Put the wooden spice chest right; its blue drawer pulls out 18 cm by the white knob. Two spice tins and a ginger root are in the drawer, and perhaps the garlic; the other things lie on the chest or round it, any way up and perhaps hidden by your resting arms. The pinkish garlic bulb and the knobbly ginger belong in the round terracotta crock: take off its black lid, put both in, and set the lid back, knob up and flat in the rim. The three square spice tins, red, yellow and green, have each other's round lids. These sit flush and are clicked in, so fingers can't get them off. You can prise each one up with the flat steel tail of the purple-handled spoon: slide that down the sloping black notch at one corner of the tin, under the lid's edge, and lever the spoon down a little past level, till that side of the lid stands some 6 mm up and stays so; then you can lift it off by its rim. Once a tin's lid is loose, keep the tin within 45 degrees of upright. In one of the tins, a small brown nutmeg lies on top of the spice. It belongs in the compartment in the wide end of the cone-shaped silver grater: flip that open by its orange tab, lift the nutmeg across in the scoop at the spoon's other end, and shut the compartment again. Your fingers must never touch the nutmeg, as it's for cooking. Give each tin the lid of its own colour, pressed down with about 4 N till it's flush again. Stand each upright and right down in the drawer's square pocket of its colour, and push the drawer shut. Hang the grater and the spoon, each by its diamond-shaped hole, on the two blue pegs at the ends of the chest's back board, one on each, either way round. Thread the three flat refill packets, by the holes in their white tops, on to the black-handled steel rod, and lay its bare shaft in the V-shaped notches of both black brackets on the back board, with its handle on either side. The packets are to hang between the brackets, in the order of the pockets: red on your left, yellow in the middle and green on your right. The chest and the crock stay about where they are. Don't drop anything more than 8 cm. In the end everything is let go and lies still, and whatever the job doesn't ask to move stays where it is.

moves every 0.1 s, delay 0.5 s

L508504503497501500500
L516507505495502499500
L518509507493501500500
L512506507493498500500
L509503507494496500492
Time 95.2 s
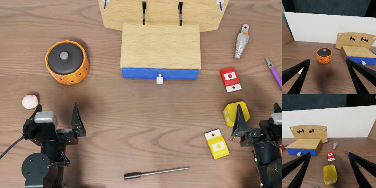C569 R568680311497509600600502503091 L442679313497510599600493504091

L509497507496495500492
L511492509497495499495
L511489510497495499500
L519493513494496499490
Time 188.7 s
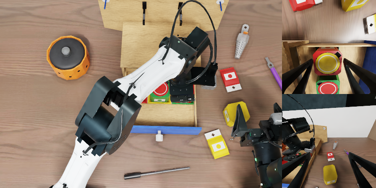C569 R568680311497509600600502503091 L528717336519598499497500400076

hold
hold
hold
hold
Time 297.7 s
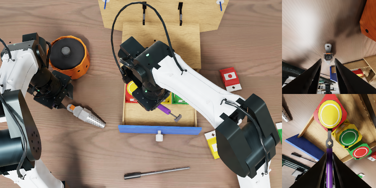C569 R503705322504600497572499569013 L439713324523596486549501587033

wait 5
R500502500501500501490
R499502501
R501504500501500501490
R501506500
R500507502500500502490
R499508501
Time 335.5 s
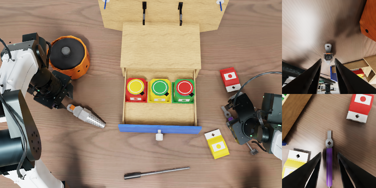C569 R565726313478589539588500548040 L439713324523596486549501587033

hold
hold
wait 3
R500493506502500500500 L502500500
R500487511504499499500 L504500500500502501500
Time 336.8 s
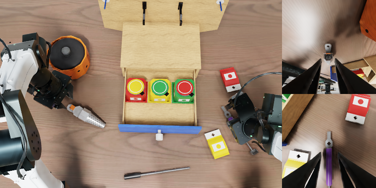C569 R565724313478589540588500548040 L440713324523596486550501587033

R501481509 L560486520508507509516
R501486510 L560490519507506509513
R500490509 L559494518506506509507
R500490508 L558496518505506510500
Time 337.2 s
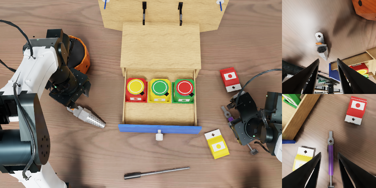C569 R565719311478590538588501548040 L455710325517597484561502579049

R500490508 L546498517505504508500
R500490509 L534500517505502506500
R500492508 L516506513504499504500
R500496504 L506511511504498503500
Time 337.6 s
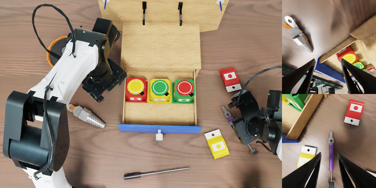C569 R565717311478590538588501548040 L477705331508599492571500570065

L502511507502498502500
L501509502
L500509499
L500509499
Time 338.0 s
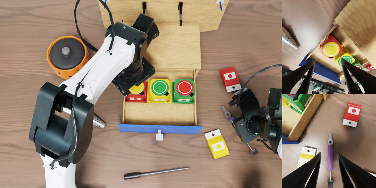C569 R565715313478589540588500548040 L490705334502600496575501566065

L500509499
L500509499
L500507499
L501504499
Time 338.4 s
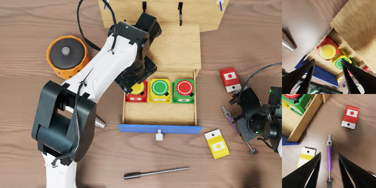C569 R565715313478589540588500548040 L491705336502600499574499567065

hold
hold
hold
hold
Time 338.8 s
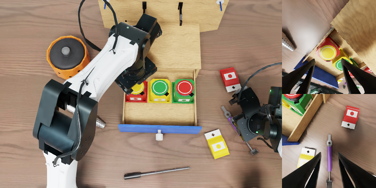C569 R565714313478589540587500549040 L491707336501600498574501567065

L499505499
L498509498
L497510496498500501500
L497509496
L498508498
L499508498
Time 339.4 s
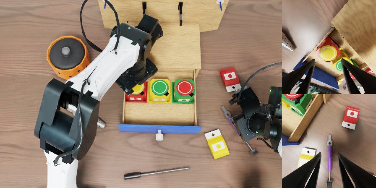C569 R565714313478589540587500549040 L491708337501600499574500567065

L499508500500500500500
L500508501
L499506500
L499504499
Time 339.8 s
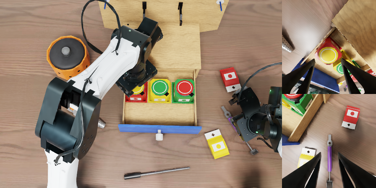C569 R565715313478589540587500549040 L491711336500600498574501567065

L498502499
L499501499
L499501499
L499501499
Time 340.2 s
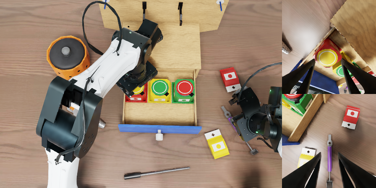C569 R565715313478589540587500549040 L491713337501600498574501567065

L499501499
L498501499
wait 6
L499501499500500500495
L500501499500500500495
L500501499500500500492
L500501499500500500492
L500501499500500500492
L500501499500500500492
L501501499500500500492
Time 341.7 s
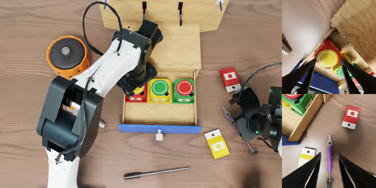C569 R565715313478589540587500549040 L491713336500600498574501567061

L501501500500500500492
L500501500500500500495
L500501500500500500495
L501501500500500500506
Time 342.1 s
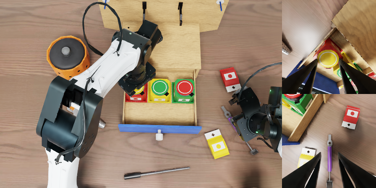C569 R565715313478589540587500549040 L491713336500600498574501567052

hold
hold
hold
L501496501501500499500
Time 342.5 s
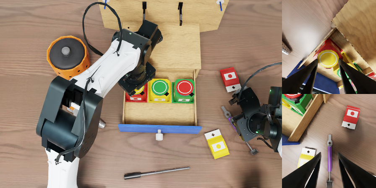C569 R565715313478589540587500549040 L491713336500600498574501567051

L501491502502500498500
L503481505505500497500
L505470508508500496500
L506465508508500495500
L507461507509500495500
L514461496506500496500
L520463486502500498500
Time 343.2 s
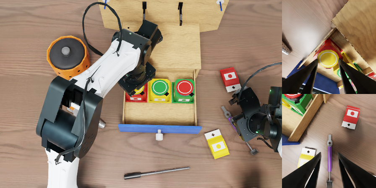C569 R565715313478589540587500549040 L491713336500600499574501567051

L523467480500500499500
L524468484501499499500
L519470496504498497500
L514472505506497495500
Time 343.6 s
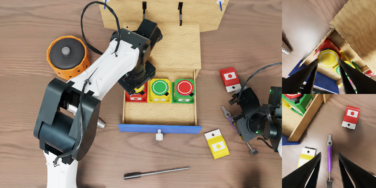C569 R565715313478589540587500549040 L491710336501600501574499567051

L510473510507497495500
L509474510507498495500
L509474510507499495500
L509474510507499495500
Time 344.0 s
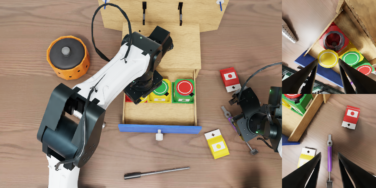C569 R565715313478589540587500549040 L495708327496600493575508566051

L508477508506500495500
L505484504504500497500
L503494501
hold
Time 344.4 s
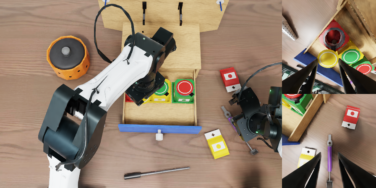C569 R565715313478589540587500549040 L496707327497600493574507567051

hold
hold
hold
hold
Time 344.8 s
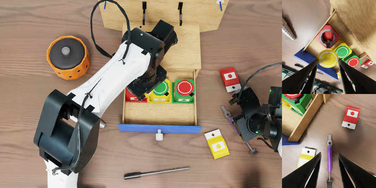C569 R565715313478589540587500549040 L498701329500600499574500568051

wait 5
R497503499494500497500
R495506497488499495500
R497506499482500489500
R502504501479502485500
R508505504482504484500
R513508504487505484500
R513512503493505488500
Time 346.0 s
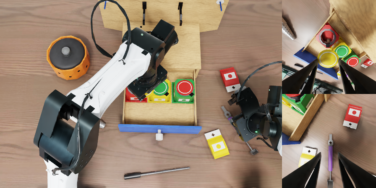C569 R563715312477592533586503551040 L498700329501600500574500568051

R510513503498504492500
R507509502500503495500
R505506501500502496500
R504505498499502497500
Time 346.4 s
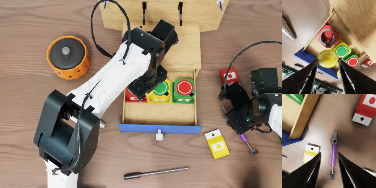C569 R562717313488599512586504551040 L498700329501600500574500568051

R503505498499502497500
R503504498499502498500
R503504498499502498500
R503503498
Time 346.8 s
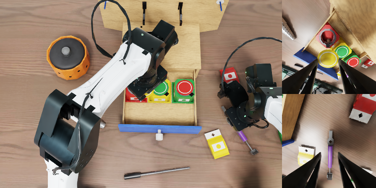C569 R564719314493599510587501550040 L498701329500600499574500568051

R502503498
R501502497
R500502497
R500502497
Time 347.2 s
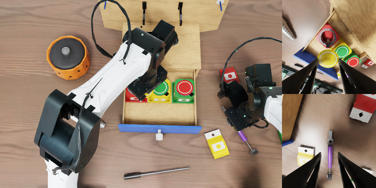C569 R564720314494599509587501549040 L498701329500600499574500568051

R500502497
R500502497
R500502497
R500502498
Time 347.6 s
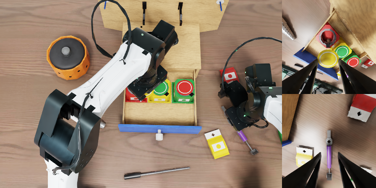C569 R565720314495599510588500548040 L498701329500600499574500568051

R500501498
hold
hold
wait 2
R500505498
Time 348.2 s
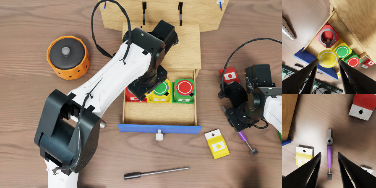C569 R565720313495599509588500548040 L498701329500600499574500568051

R500509497
R500510496499499500500
R500510497
R500509499
R500509499
R501509500
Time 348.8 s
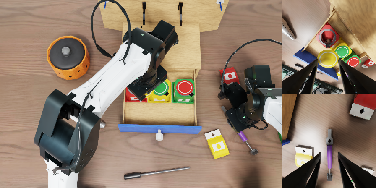C569 R565722313495599509588500548040 L498701329500600499574500568051

R501508502501499499500
R501507503
R500504501
R500503500
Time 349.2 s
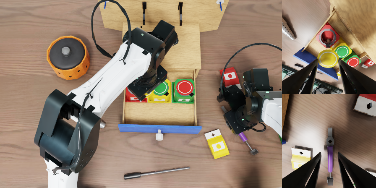C569 R565725312495599509588500548040 L498701329500600499574500568051

hold
hold
R500501500500499500460
R500501500500499500460
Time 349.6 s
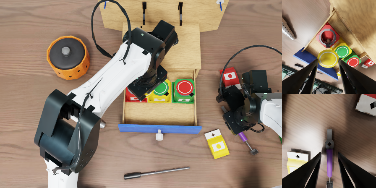C569 R565727313495599510588499548040 L498701329500600499574500568051

R500500499500499500485
R500500499500499500488
R500500500500499500488
R500500499500499500488
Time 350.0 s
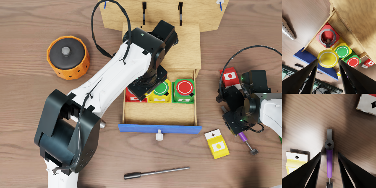C569 R565727313495599510588499548015 L498701329500600499574500568051

hold
hold
hold
hold
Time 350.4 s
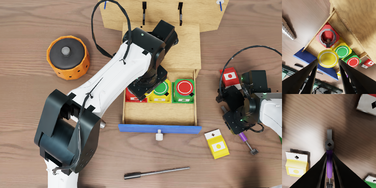C569 R565727313495599510587499548013 L498701329500600499574500568051

R500494505502500500490 L495503499499499501500
R500488510504500500490 L490506498498498501500
R499479510504501501490 L485507498501504501500
R499470509504501501490 L481508497505510501500
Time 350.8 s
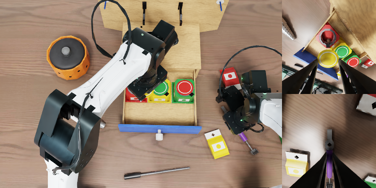C569 R565727313495599510587499549013 L498701329500600499574500568051

R497459513506501501490 L474505495510521500500
R496452520509501502490 L468495496516529498500
R481447527516499507490 L463490497520535499500
R466443530521496513490 L461493495521539500500
R452439529523494519490 L461498493521541502500
R445435527524494523490 L462500492521542503500
R441434526524494525490 L465500491521543503500
